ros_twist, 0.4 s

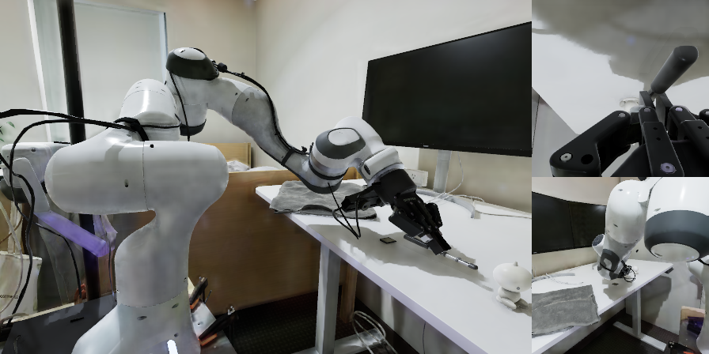R 469 -233 42, -7 -75 -66, 99 -10 1, 10. Camera -61 -440 261, 53 82 -19, 84 -54 1

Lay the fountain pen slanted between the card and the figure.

twist: {linear: {x: -0.001, y: 0.000, z: -0.001}, angular: {x: 0.00, y: 0.00, z: -0.01}}
gripper: {position: 0.000}
